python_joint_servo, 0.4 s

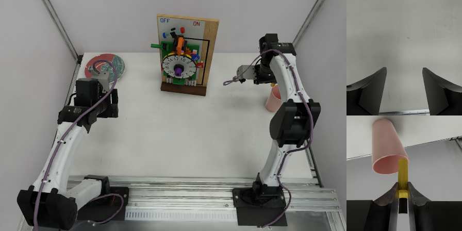R joints -1 114 113 -74 16 -92, 435 -387 203, 24 -27 -93, 97 1 25, 15. L joints -6 62 59 -43 -1 -1, 286 283 205, 70 -6 -71, -8 -100 0, 60. Camera -169 18 962, 49 2 -87, 1 -100 -1
right.servo_j([-0.009, 1.995, 1.969, -1.287, 0.276, -1.598])
right.gripper.move(0.015)
left.servo_j([-0.101, 1.080, 1.033, -0.743, -0.019, -0.014])
left.gripper.move(0.060)

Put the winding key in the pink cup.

right.servo_j([-0.043, 2.048, 2.050, -1.372, 0.355, -1.678])
right.gripper.move(0.000)
